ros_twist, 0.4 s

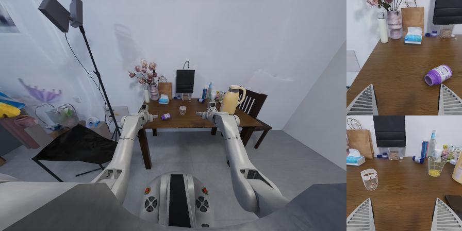R 522 -247 157, 92 -2 -39, -2 -100 1, 119. L 516 234 130, 90 1 -44, 0 -100 -2, 119. Base. Camera -239 26 575, 86 0 -50, 0 -100 0

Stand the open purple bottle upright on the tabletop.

right_twist: {linear: {x: 0.000, y: 0.000, z: 0.000}, angular: {x: 0.00, y: 0.00, z: 0.00}}
right_gripper: {position: 0.120}
left_twist: {linear: {x: 0.000, y: 0.000, z: 0.000}, angular: {x: 0.00, y: 0.00, z: 0.00}}
left_gripper: {position: 0.119}
cmd_vel: {linear: {x: 0.046, y: 0.008}, angular: {z: -0.094}}
